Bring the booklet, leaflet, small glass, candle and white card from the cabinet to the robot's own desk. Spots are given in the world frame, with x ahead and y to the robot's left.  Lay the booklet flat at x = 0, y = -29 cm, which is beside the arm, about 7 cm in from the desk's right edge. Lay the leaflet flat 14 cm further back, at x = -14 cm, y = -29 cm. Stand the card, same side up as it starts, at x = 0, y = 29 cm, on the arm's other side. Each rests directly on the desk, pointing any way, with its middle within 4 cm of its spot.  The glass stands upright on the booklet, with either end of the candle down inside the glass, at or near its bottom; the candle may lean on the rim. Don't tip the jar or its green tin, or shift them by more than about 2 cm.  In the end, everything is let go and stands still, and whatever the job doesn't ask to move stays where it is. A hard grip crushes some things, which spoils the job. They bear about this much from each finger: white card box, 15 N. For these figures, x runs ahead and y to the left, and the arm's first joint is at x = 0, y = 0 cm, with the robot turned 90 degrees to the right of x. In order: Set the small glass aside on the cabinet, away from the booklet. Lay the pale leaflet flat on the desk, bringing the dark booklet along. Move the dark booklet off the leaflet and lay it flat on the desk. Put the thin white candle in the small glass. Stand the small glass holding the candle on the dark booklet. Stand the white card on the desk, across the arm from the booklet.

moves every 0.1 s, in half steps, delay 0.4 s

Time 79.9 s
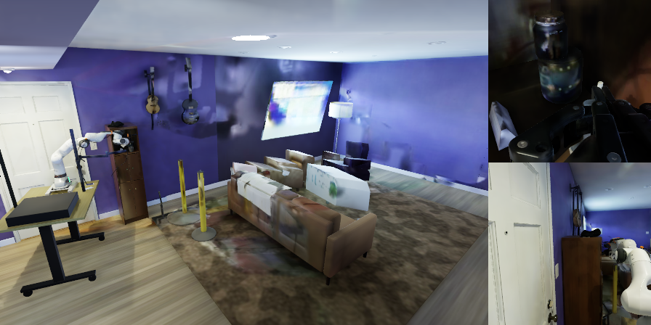C519 R083724999484527595599501517004e000693999

R503508500
R504504499503504498496
R504504499503504498496
R504504499503504498496
R504504499503504498496
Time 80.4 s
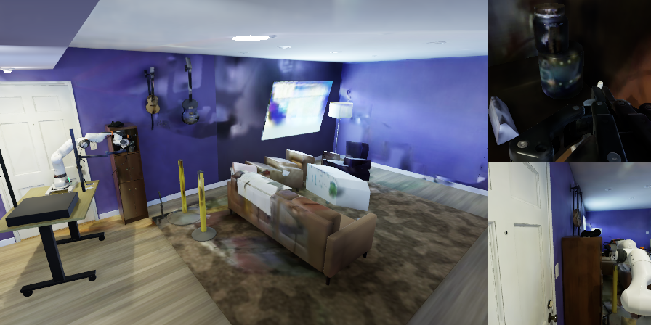C519 R082727999483527595599501517004e000693999

R503504498
hold
hold
R499496498
R496496498
R496494498
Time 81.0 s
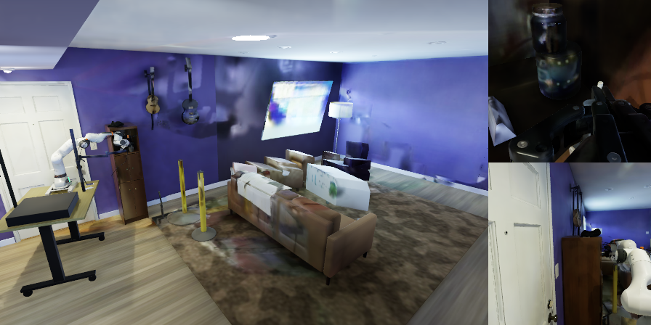C519 R083727999485525595599500516004e000693999

R496496498
R498496497
hold
hold
hold
hold
